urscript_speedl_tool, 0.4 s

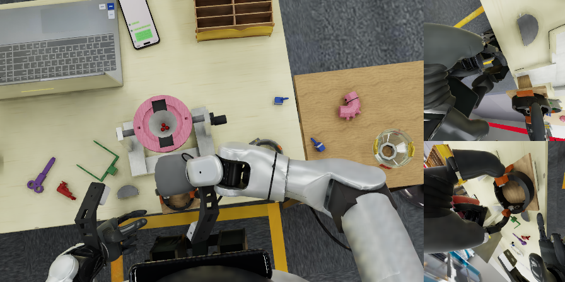R -70 1118 118, -1 100 9, -99 -2 15, 70, tips 75 73 133, 79 153 144, 46 91 76, 21 106 83, 1 113 79. L -158 1148 51, 97 8 22, 13 -96 -23, 99, tips 69 -54 120, 64 -175 124, 32 -104 59, 13 -114 66, -8 -116 61. Camera 1233, 0 98 20, 100 0 0

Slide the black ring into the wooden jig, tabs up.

speedl(in_tool([-0.002, 0.001, 0.000, 0.00, 0.00, 0.00]), a=5) # right
rq_move(184) # right
set_thumb([-0.001, 0.002, -0.001]) # right
set_index([0.000, 0.000, 0.000]) # right
set_middle([0.000, 0.000, 0.000]) # right
set_ring([0.000, 0.000, 0.000]) # right
set_little([0.000, 0.000, 0.000]) # right
speedl(in_tool([0.000, 0.000, 0.000, 0.00, 0.00, 0.00]), a=5) # left
rq_move(18) # left
set_thumb([0.000, 0.000, 0.000]) # left
set_index([0.000, 0.000, 0.000]) # left
set_middle([0.000, 0.000, 0.000]) # left
set_ring([0.000, 0.000, 0.000]) # left
set_little([0.000, 0.000, 0.000]) # left
